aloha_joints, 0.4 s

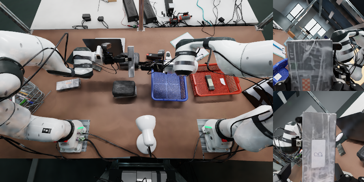R joints 39 11 7 -130 134 131 -109, 392 45 276, 18 97 -16, 67 -24 -70, 89. L joints -6 12 -18 -135 -107 105 105, 433 80 289, -1 -100 0, -70 0 71, 72. Camera -11 34 933, 32 2 -95, 0 -100 -2
[-0.099, 0.218, -0.307, -2.350, -1.873, 1.834, 1.829, 0.82, 0.686, 0.187, 0.123, -2.270, 2.336, 2.293, -1.907, 1.00]

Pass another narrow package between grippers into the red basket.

[-0.099, 0.218, -0.307, -2.350, -1.873, 1.834, 1.829, 0.37, 0.691, 0.282, 0.120, -2.180, 2.336, 2.302, -1.918, 1.00]
